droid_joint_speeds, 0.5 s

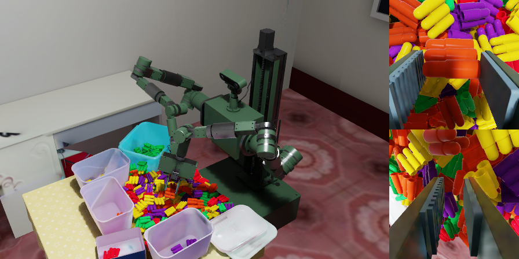R joints 30 90 -4 -97 -73 -57 -52, 456 87 128, 14 46 -88, -44 -77 -47, 16. L joints -58 75 40 -98 50 -63 75, 551 178 146, 31 0 -95, 69 -69 22, 43. Torso joints 208. Base. Camera 1169 1267 1306, -46 -68 -56, -83 56 0

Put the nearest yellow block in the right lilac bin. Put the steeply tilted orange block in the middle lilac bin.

[-0.02, 0.14, 0.07, 0.24, 0.17, -0.30, -0.31, 0.84, 0.06, 0.04, -0.03, 0.18, -0.01, -0.06, 0.20, 0.67, 0.000, 0.000, 0.000, 0.000]
